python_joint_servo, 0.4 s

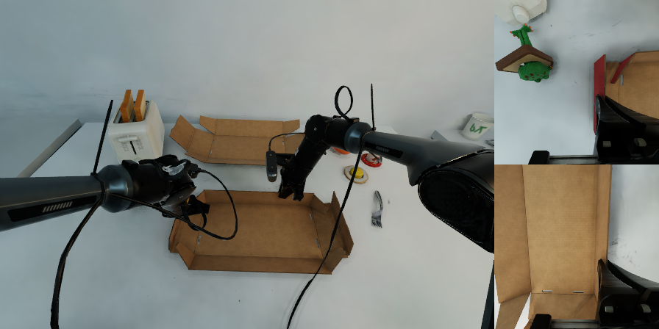R joints 20 121 -95 18 64 -76, 390 -84 54, -1 26 -97, 100 -3 -2, 2. L joints -32 94 -55 31 47 -50, 319 192 68, 35 21 -91, -3 -97 -24, 2. Camera 15 32 512, 73 -2 -68, -1 -100 2
right.servo_j([0.355, 2.107, -1.653, 0.307, 1.109, -1.325])
right.gripper.move(0.002)
left.servo_j([-0.550, 1.649, -0.965, 0.546, 0.817, -0.871])
left.gripper.move(0.002)

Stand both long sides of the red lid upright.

right.servo_j([0.362, 2.110, -1.652, 0.301, 1.118, -1.317])
right.gripper.move(0.000)
left.servo_j([-0.548, 1.652, -0.968, 0.548, 0.818, -0.860])
left.gripper.move(0.028)
